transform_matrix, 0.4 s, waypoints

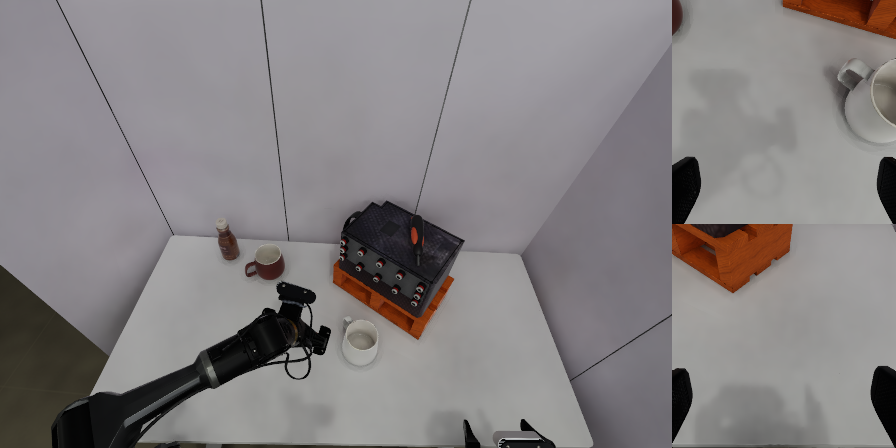R 103 -307 178, 85 -1 -53, 5 -99 9, 100. L 267 86 193, 50 -14 -86, -27 -96 0, 100. Camera -66 8 901, 68 2 -74, 6 -100 3
right matrix: 0.525 0.049 0.849 0.103 0.105 -0.994 -0.007 -0.307 0.844 0.093 -0.528 0.178; gripper: 0.100
left matrix: 0.825 -0.265 0.498 0.267 -0.225 -0.964 -0.141 0.086 0.518 0.005 -0.855 0.193; gripper: 0.100

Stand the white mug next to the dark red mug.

left matrix: 0.833 -0.241 0.498 0.272 -0.217 -0.970 -0.107 -0.052 0.509 -0.019 -0.860 0.132
